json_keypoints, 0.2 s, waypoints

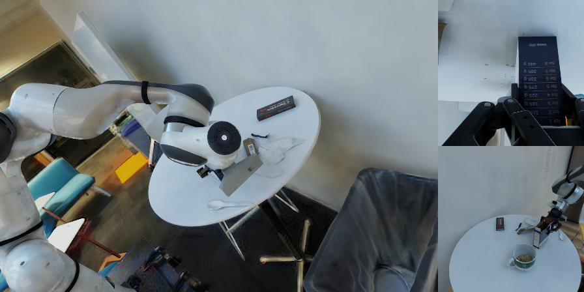R 520 -119 64, 19 76 -62, -97 24 0, 43. Camera 243 -757 516, 39 77 -50, 60 -63 -49
{"arm": {"points": [497.5, -210.1, 138.3, 550.7, -126.3, 63.8, 489.2, -111.1, 63.9]}}

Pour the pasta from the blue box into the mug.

{"arm": {"points": [497.4, -210.1, 138.2, 564.2, -129.7, 63.7, 475.7, -107.7, 64.0]}}
